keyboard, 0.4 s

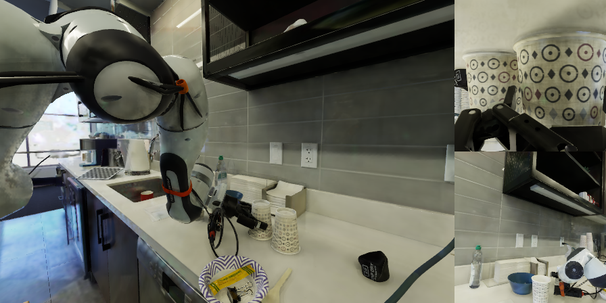R 131 297 626, 92 38 -2, 2 0 100, 83. Camera 346, 0 8 100, 100 0 0

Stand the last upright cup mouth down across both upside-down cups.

> a24 r50 s4
